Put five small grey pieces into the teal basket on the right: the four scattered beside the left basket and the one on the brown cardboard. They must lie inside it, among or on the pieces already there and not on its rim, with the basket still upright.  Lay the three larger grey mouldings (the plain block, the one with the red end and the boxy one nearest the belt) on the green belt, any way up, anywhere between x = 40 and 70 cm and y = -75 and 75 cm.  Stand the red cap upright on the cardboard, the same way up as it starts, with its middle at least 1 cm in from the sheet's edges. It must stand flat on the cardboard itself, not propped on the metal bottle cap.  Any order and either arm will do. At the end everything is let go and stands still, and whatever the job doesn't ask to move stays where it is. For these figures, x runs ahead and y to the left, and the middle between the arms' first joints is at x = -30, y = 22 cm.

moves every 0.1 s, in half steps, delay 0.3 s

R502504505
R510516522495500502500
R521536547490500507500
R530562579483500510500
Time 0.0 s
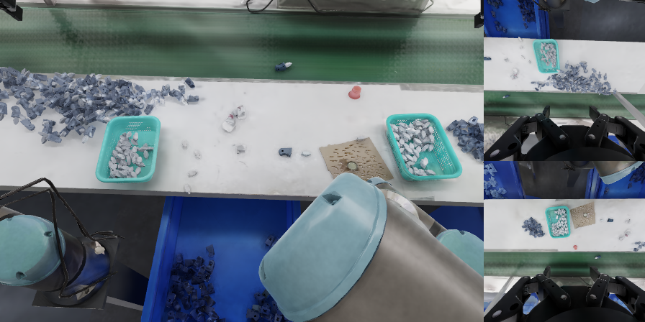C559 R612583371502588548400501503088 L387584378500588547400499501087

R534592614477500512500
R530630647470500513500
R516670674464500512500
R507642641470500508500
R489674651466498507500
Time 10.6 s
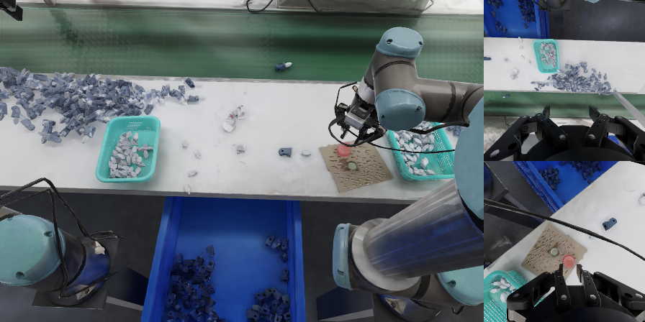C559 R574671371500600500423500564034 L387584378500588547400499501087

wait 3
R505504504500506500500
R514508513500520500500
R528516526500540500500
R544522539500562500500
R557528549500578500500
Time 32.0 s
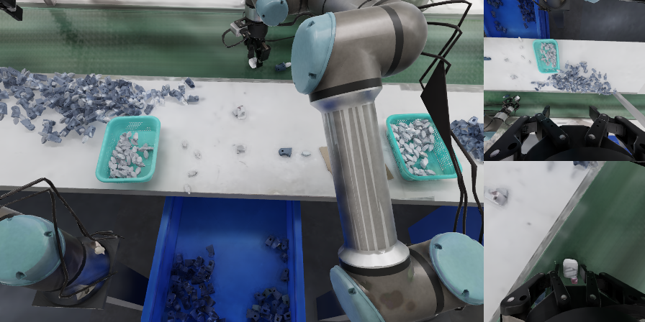C559 R509683465500600499446501584050 L387584378500588547400499501087

R500476500
R499484502
R499488502
R499490502
R500494500
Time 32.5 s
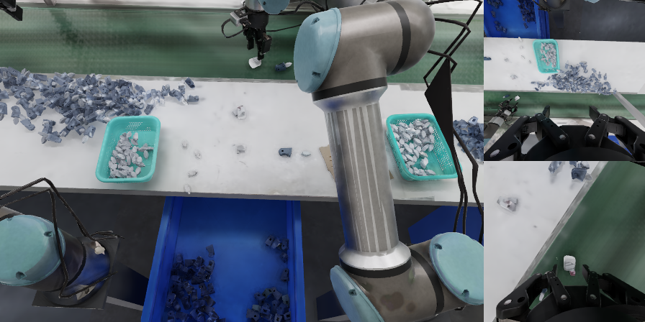C559 R509676465500600500446500584059 L387584378500588547400499501087

hold
hold
hold
R500504500
R500504500
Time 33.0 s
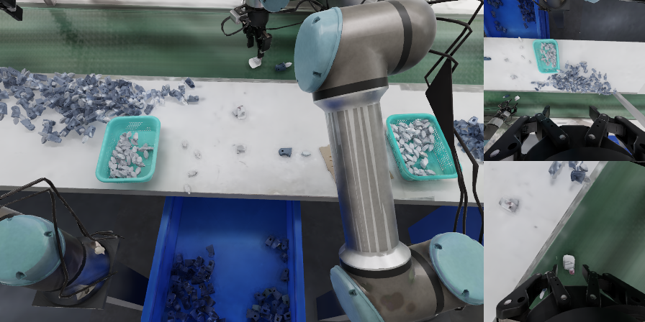C559 R508674466500600500446500584059 L387584378500588547400499501087

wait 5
R495502491
R485500469500508500500
R471498437500516500500
R456492397500526500500
R446490357500534500500
R442492321500542500500
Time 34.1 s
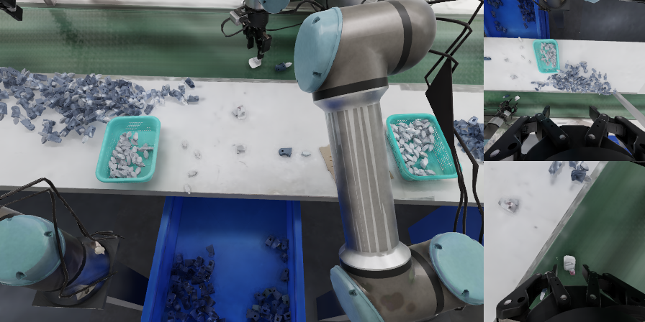C559 R508676464500600500447500585059 L387584378500588547400499501087

R444496291500546500500
R451500272500548500500
R461502268500548500500
R474506278500544500500
R484506306500538500500
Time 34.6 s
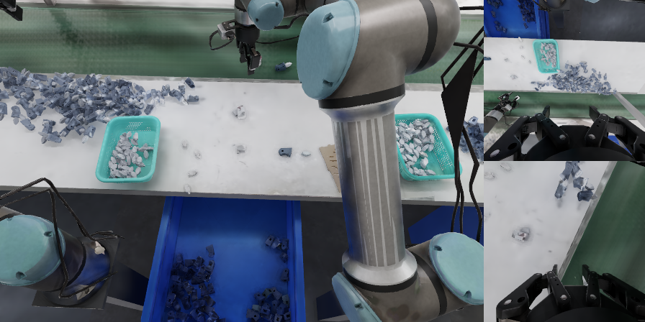C559 R500675439500600499465501594059 L387584378500588547400499501087

R492504352502530501500
R496502402502520501500
R498500442502512501500
R499498469
R498496484
